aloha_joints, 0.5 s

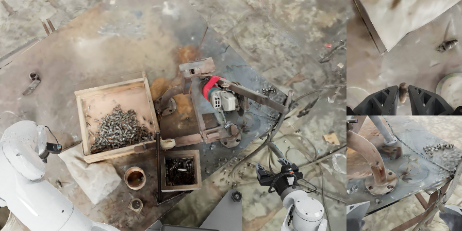R joints -119 -80 125 -135 -1 49 49, 350 -297 166, 77 25 -59, 28 -96 -4, 79. L joints -53 -54 121 -97 -52 -7 -26, 292 536 127, 0 16 -99, -98 -18 -3, 9. Camera 64 46 1267, 37 2 -93, 11 -99 2
[-0.925, -0.938, 2.111, -1.697, -0.907, -0.116, -0.460, 0.12, -2.076, -1.388, 2.174, -2.350, -0.012, 0.860, 0.861, 1.00]

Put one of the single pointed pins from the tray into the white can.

[-1.074, -0.837, 2.506, -1.621, -1.143, -0.295, -0.594, 0.00, -2.076, -1.388, 2.174, -2.350, -0.012, 0.860, 0.861, 1.00]
